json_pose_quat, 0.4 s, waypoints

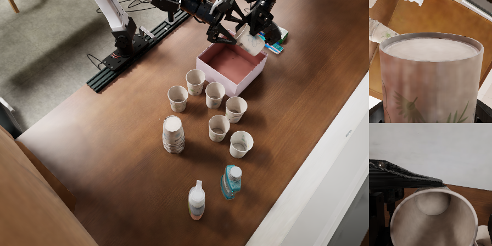R 380 -79 265, 94 23 -26, 24 -97 1, 92. L 405 -71 249, 23 -97 -2, 46 9 89, 67. Camera 665 -661 871, -30 35 -89, 76 65 0
{"right": {"position": [0.380, -0.079, 0.265], "rotation": [0.069, -0.787, -0.099, -0.606], "gripper": 0.092}, "left": {"position": [0.405, -0.071, 0.249], "rotation": [0.694, 0.669, 0.251, -0.086], "gripper": 0.067}}

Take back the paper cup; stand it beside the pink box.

{"right": {"rotation": [0.068, -0.787, -0.099, -0.605], "gripper": 0.086}, "left": {"gripper": 0.061}}
